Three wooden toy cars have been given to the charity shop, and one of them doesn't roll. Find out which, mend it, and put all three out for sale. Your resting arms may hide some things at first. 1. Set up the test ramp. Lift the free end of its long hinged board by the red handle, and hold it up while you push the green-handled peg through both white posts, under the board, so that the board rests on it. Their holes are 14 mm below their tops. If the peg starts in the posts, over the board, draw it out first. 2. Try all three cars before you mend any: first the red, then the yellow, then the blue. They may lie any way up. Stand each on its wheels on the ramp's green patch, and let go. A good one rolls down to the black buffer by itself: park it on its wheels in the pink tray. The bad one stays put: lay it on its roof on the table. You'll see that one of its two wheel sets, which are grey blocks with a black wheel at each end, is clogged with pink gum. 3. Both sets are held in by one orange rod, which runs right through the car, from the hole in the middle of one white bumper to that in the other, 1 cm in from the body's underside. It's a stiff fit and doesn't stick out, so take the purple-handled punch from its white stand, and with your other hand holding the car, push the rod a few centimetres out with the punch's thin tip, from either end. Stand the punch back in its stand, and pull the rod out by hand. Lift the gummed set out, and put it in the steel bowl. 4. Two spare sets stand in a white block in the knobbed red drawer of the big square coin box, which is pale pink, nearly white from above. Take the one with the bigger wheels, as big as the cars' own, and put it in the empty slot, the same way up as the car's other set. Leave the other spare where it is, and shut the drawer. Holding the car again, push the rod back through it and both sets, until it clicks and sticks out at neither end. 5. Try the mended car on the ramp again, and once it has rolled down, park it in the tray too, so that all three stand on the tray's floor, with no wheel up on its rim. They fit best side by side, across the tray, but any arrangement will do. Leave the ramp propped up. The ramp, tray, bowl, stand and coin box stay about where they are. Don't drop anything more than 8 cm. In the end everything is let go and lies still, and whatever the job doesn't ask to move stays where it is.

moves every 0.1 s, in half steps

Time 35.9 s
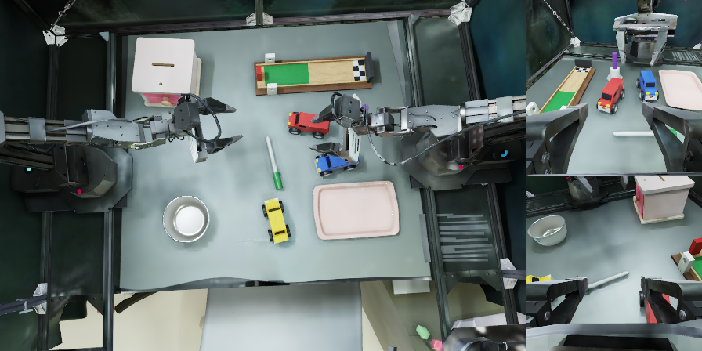C580 R529723316416555504488489401059 L487715320594528521478500598060

R496502508494506496500 L504504494506504506500
R491504515491510491500 L507508488513510513500
R478504535483522483500 L517516477522520525500
R467504552478530475500 L530516468530528534500
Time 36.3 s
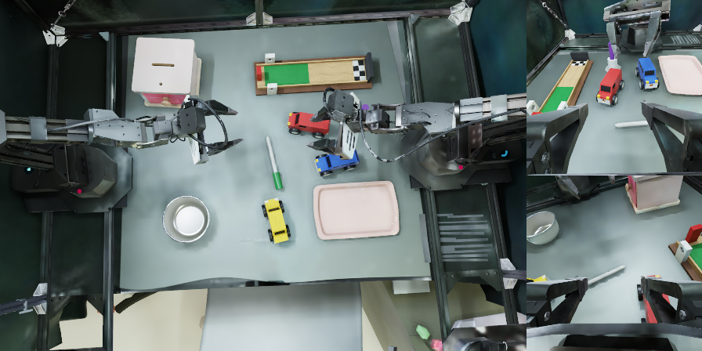C580 R527726319422563506479483404059 L488719319591538518485490598060

R460506562476538470495 L534518462532532540500
R458506563474540468495 L534520462529532542500
R458506565474540468494 L534520462529532542494
R458504567476540468500 L534518464529532542494
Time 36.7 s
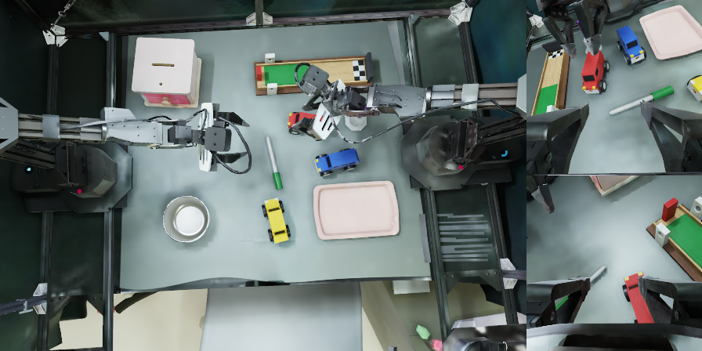C580 R521729329440579511452475416053 L493725313580559510509472595056

R458504569476542468495 L534516464530534540495
R456504567476540468500 L532516464528536540500
R456504569478542471500 L532516464526536540500
R456502569478544471500 L532516464526536540500
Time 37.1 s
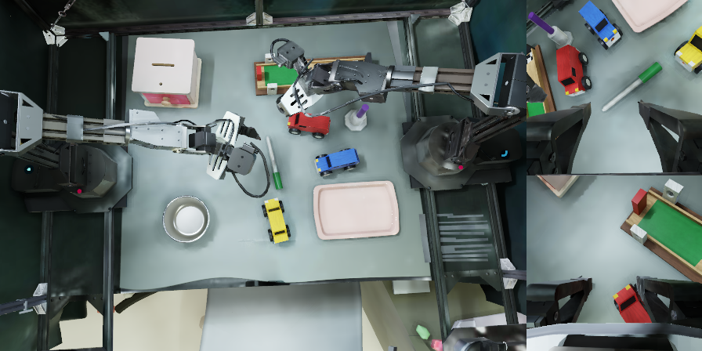C580 R514733341461591511427477436049 L498730307563578506538462584053

R457500571480544471495 L532514464526536540500
R455498573480544471495 L532514464526536540500
R455500575482546473494 L532512466526536540494
R455500577484548473500 L532512466526538540494
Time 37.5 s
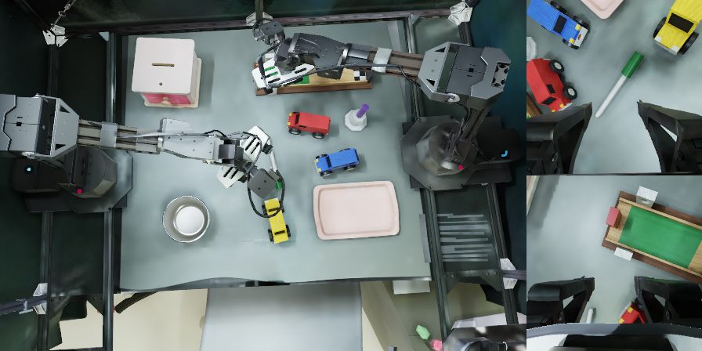C580 R507737352483598506408487462043 L502736302541591508565465567049

R453498579486548475500 L532510464526538540495
R453498583487548477500 L532510464524538540500
R459502574491538483500 L532510464524538540500
R468506560495530490500 L534510464524538540500
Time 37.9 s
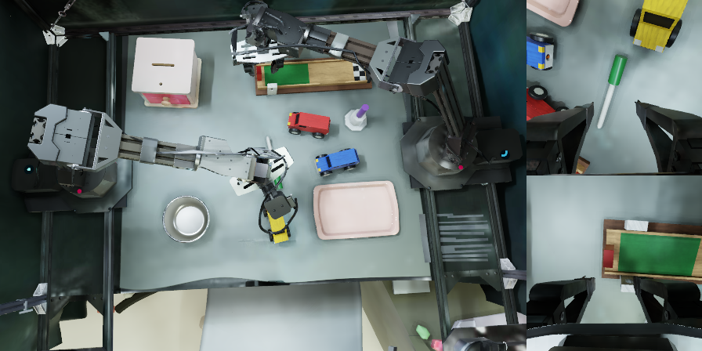C580 R500742364500600500401500488042 L506742297517597515586478545046

R480506537498516496500 L534510462522536539500
R489502519502506502500 L535508458522536539500
R493490510 L528512464516528533500
R494480506504500504500 L522518469510520527500
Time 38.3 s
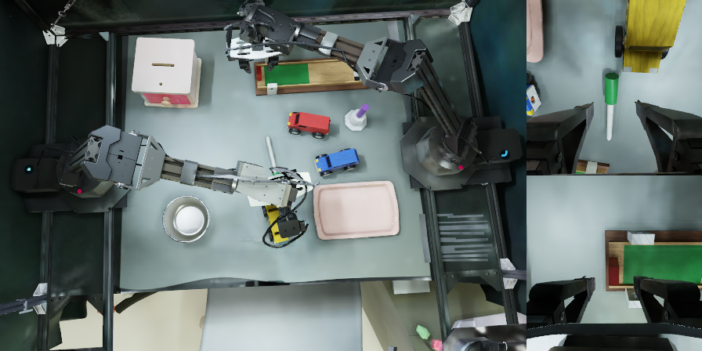C580 R498745367502600499400502492042 L511748290496597524597497526046

R498480504 L515514483505510512500
R498476504 L508510493
R496472506504500506500 L508496495
R496472506504500506500 L508486495498502494500
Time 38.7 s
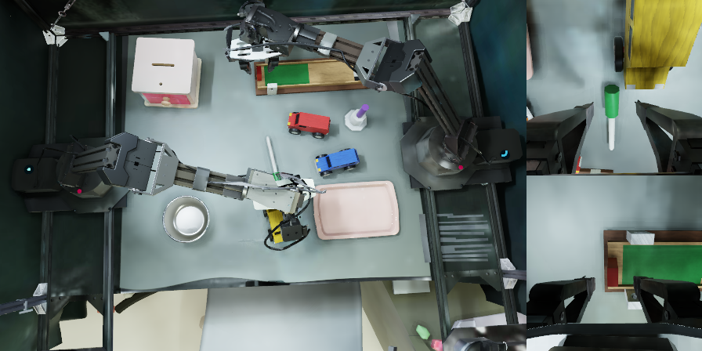C580 R499746367503600498400502492042 L512753290492596525597502524046

R496472506504500506500 L504482494
R498470504 L504480496
R498470504 L504478496
R498470504 L504478496
R498470504 L504478496
R498470504 L504478496
R498470504 L504478496
R498470504 L504478496
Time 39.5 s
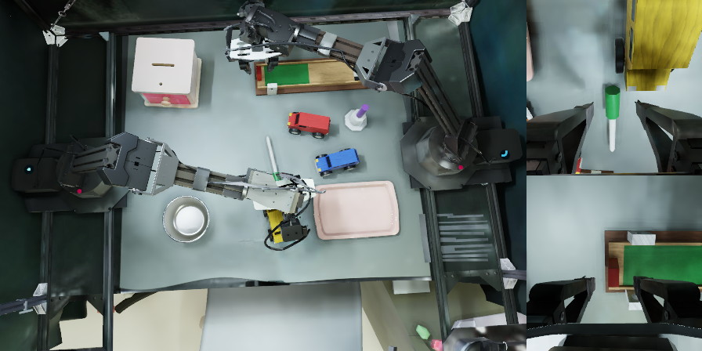C580 R498746367502600499400502492042 L512753290492596525597502523046

R498472504 L504480496
R498474504 L504480496
R500482504 L504480496
R500490504 L504480496
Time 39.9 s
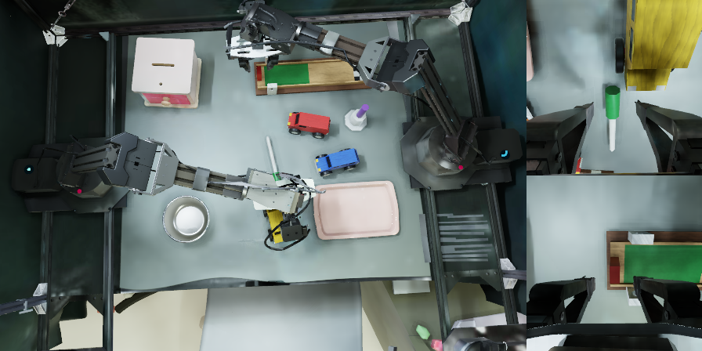C580 R498744367500600500400500492042 L512753290492596525597501523046

R500494504 L502482496
R502496504 L504482496
R502496504 L504480496
R502494504 L504480496
R502494504 L504482496
R502494504 L504482496
R500494504 L502486496
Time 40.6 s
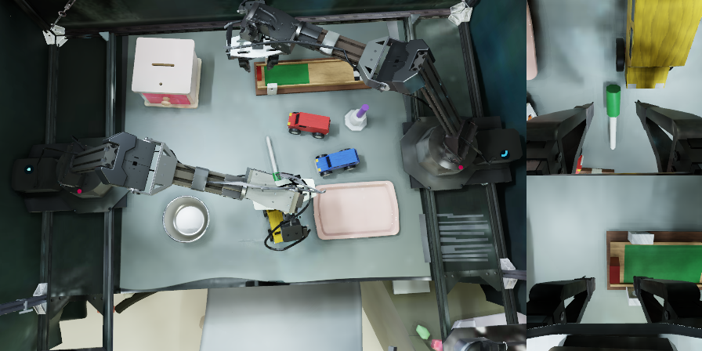C580 R498743367500600500400500492042 L512752289494597525597500523046

R500494504 L502490498
R500496502 L500496500
R500496504
R500494504 L502496500
R500496502
R500496502
R500506504 L500510504
R502514504 L499520508
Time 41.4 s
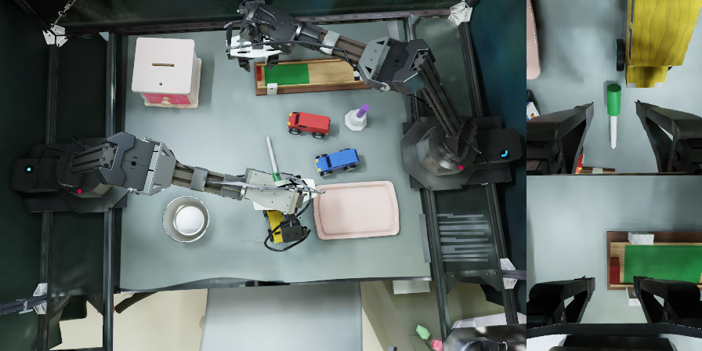C580 R498744367500600500400500492042 L512752289494597525597500523046

R502530504 L497534514
R502542506 L495544520
R502540504 L493546520
R502536504500502498500 L493546520
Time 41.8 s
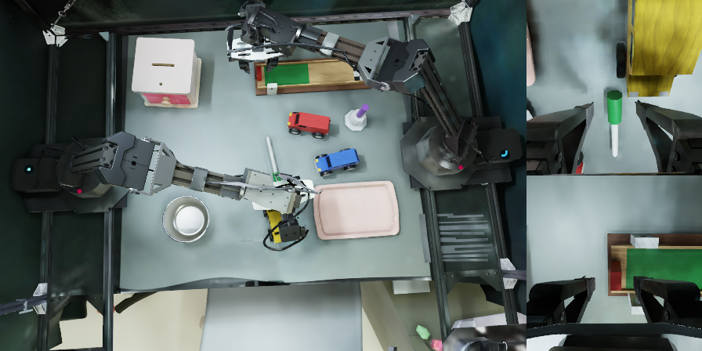C580 R498747368499600501400499493042 L512755289497597524598498521046

R504530502 L493536518
R506526500 L493530516502496506500
R506522500 L493526516502496506500
R506520500 L493524514502498506500
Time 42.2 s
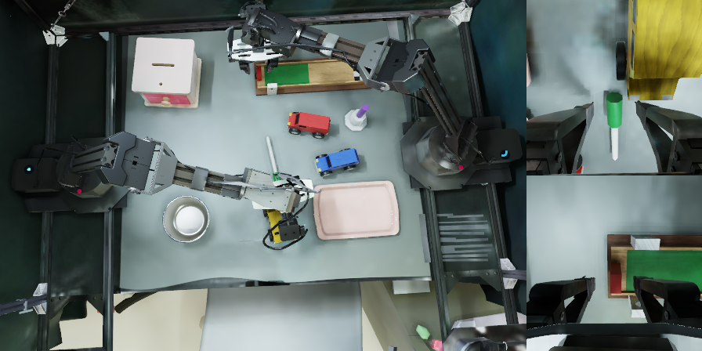C580 R498748368499600501400499493042 L512757290496597525598498521046

R504518500 L495522514
R504518500 L495522514
R502516500 L495522512
R502512500 L495522514
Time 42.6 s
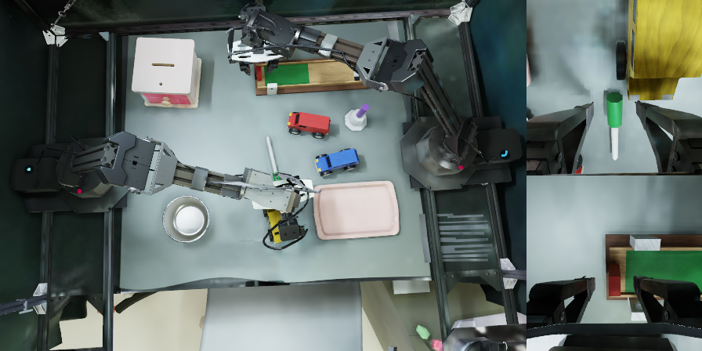C580 R498750368500600500400500493042 L512757290496597525598498521046

R502506502 L495520514
R502504502 L495520512
R500504500 L495520514
R500504500 L495516510
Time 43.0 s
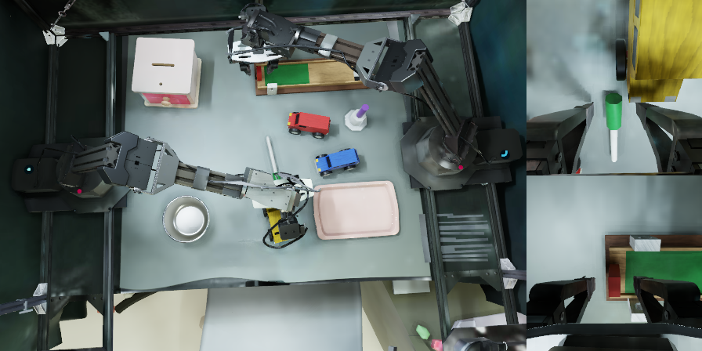C580 R498750368500600500400500493042 L512759291495597525598500522046

L498510506
L498506502
L498506500
L498504500
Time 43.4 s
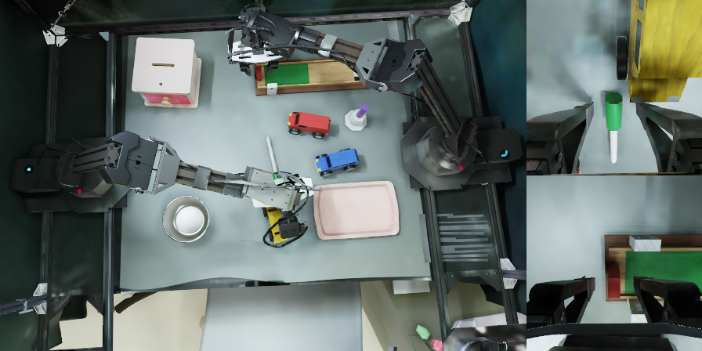C580 R498751368500600500400500493042 L512759291494597525597500522046

L498504500
hold
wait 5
R500500500500500500460 L500500500500500500460
R500500500500500500460 L500500500500500500460
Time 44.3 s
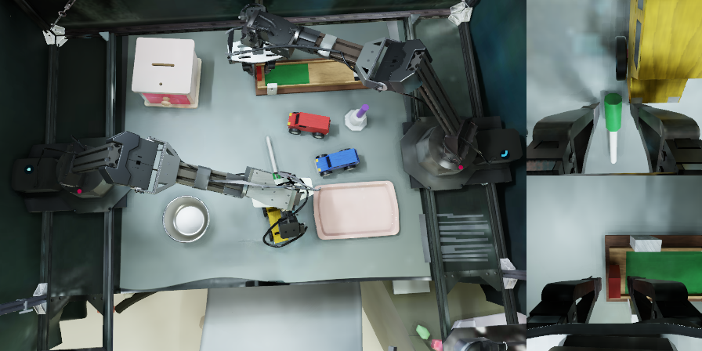C580 R498751368500600500400500493020 L511759291494597525597500522026

R500500500500500500473 L500500500500500500468
R500498500500500500488 L500500500500500500482
R500500500500500500488 L500500500500500500482
R500500500500500500488 L500500500500500500482
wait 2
L500484500
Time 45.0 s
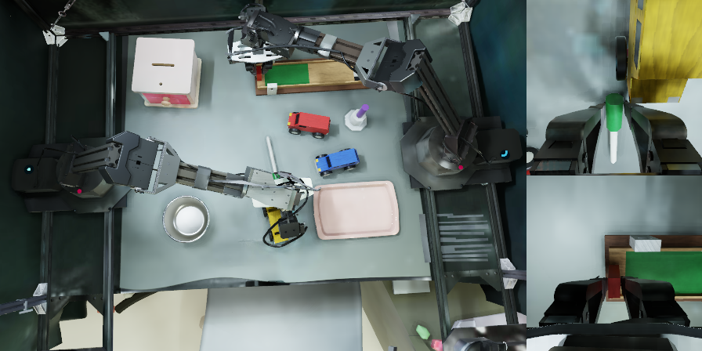C580 R498751368500600500400500493013 L511759291494597525597500522019

L500470502
L503442520502504496490
L508416539507510488490
L511426583507516476490
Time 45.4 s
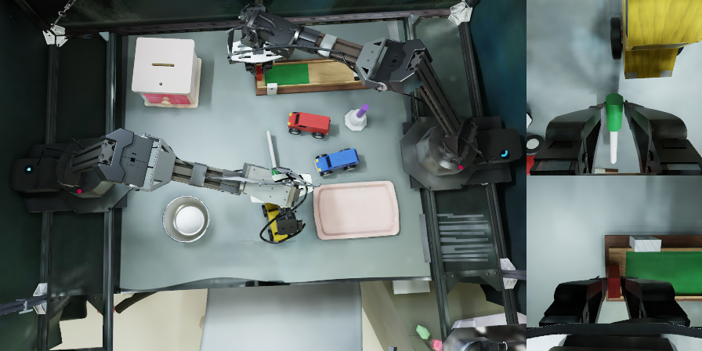C580 R498751368500600500400500493013 L511754295496596528598499518019

L505456617506524468490
L500484624502520466490
L499494614500514468490
L499498572497506478490
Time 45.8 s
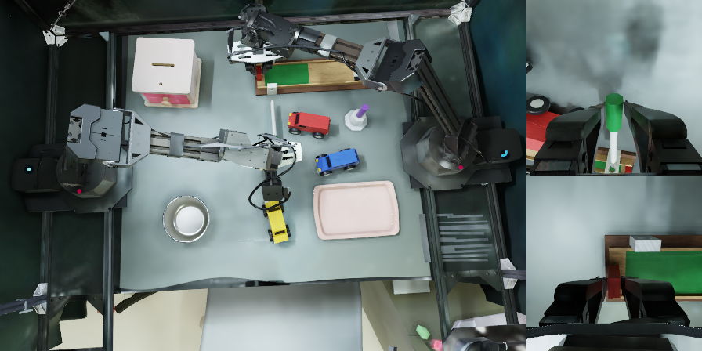C580 R498751368500600500400500493013 L510753316514595529598484508019

L502498538497502488490
L503490510499500492490
L506486500498500494490
L506484498
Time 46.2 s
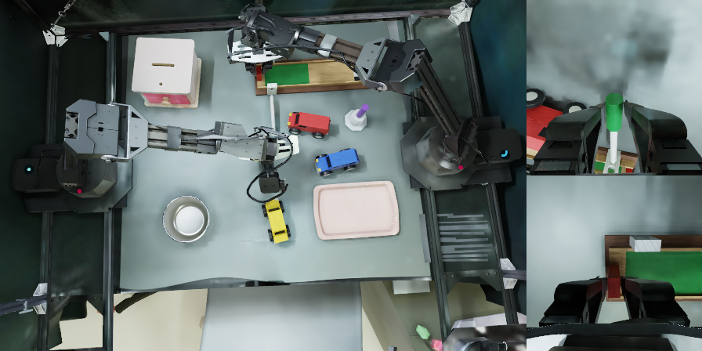C580 R498751368500600500400500493013 L509755319516595528598482507019

L508482497
L508482499
L508482499
L508482499
L508482499
L506482498
L506484498
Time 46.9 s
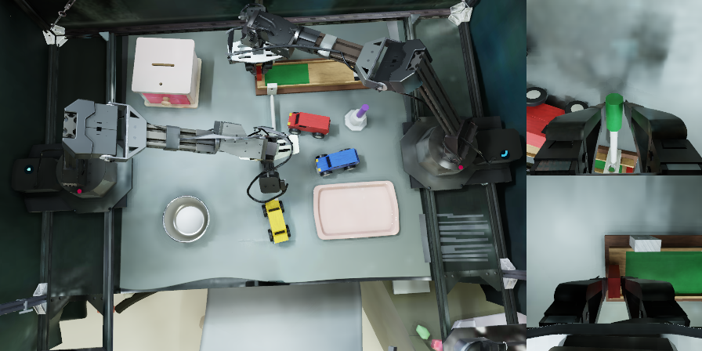C580 R498751368500600500400500493013 L510754319517595528598481507019

L506488498
L504492498
L504492498
L504492498
L504492498
L504492498
L504492498
L504492498
L504492498
L504492498
L504492498
L504492498
L504492498
L504492498
L504492498
R498490496498500506490 L504492504
R499478490495500510490 L503492510
R503460490495500516490 L503492516
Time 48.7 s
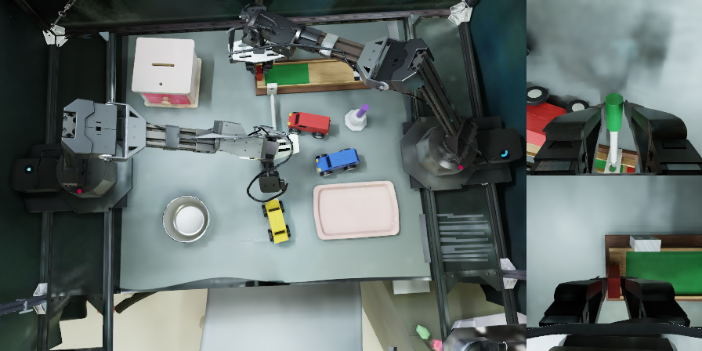C580 R498750368498600499400498493013 L510753319517595527598480507019

R505442488495500522490 L501492518
R507436490497500522490 L503492512
R510438493497500522490 L504492506
R510450497499500516490 L504492502
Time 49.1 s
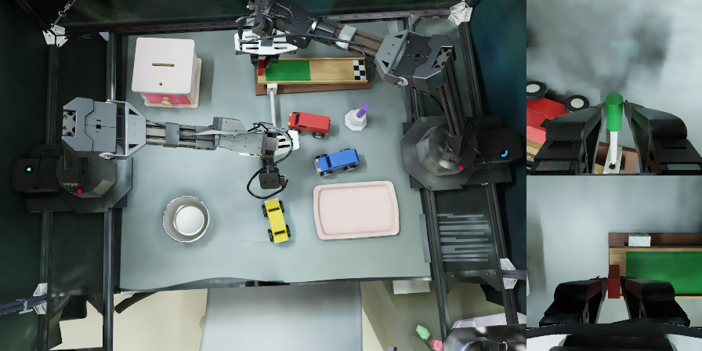C580 R500741368486599498401486493013 L510753321517595527598480507019

R510460499501500510490 L504492502
R506474498502500506490 L502494502
R504482498 L502496500
R504488498 L502496500
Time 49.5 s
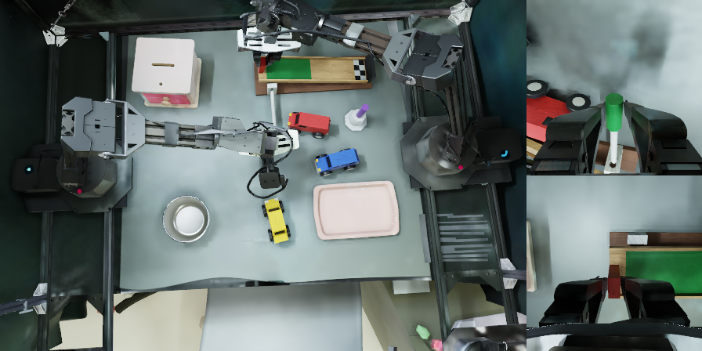C580 R500739368484599498402484493013 L510753321518595527598480507019

R504490498
R504490498
R504490498
R502490498
R502490498
R502490498
R502490498
R502490498
R502490498
R502492498
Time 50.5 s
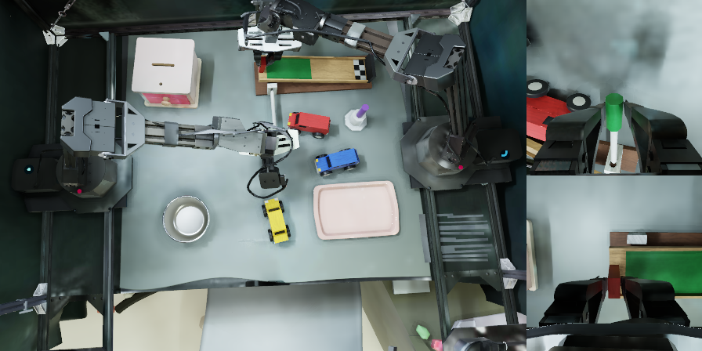C580 R500738368483599498402483493013 L510752321518595527598479507019

R502496498
R500498498
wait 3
L502500504
L502500506
L501500510
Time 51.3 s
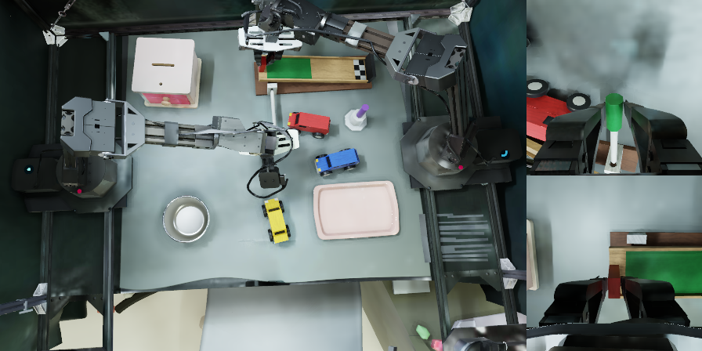C580 R500737368483598498402482493013 L510752322518595527598480507019

L501500512
L501500514
L501500512
L501500512
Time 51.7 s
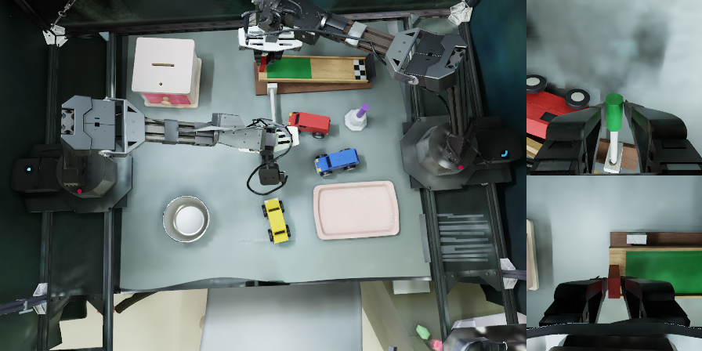C580 R500737368483598498402482493013 L510752324518595527598480507018

L501500512
L501500508
L501500508
L501500508
